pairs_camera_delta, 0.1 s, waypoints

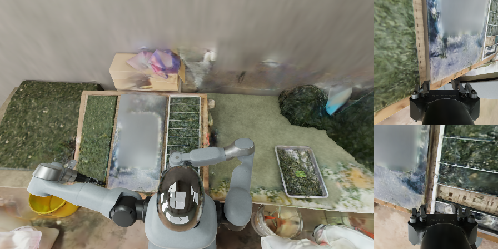R -121 345 1277, -24 52 82, 96 0 28, 59. L -549 386 1278, 65 42 63, 73 -13 -67, 53. Camera 1388, 1 -54 -84

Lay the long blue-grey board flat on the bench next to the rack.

R: position x=-20 y=+14 z=+3 rotation rx=-2.2 ry=-3.5 rz=+1.1 grip=+2 | L: position x=+0 y=-1 z=+1 rotation rx=+0.0 ry=+0.2 rz=-0.6 grip=+1
